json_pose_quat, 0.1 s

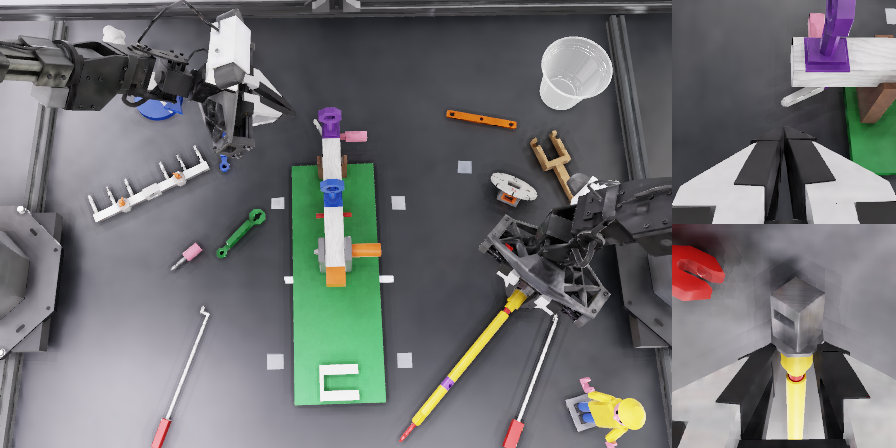R -28 -235 26, -19 13 -97, -67 -74 3, 17. L 219 69 68, 2 -82 -58, -100 -3 1, 0. Camera -156 -7 800, 29 1 -96, -1 -100 -1
{"right": {"position": [-0.028, -0.235, 0.026], "rotation": [0.024, -0.927, 0.357, 0.112], "gripper": 0.017}, "left": {"position": [0.219, 0.069, 0.068], "rotation": [0.325, 0.639, -0.616, 0.326], "gripper": 0.000}}

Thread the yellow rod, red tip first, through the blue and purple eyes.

{"right": {"gripper": 0.000}, "left": {"position": [0.219, 0.069, 0.069], "rotation": [0.324, 0.639, -0.616, 0.326]}}
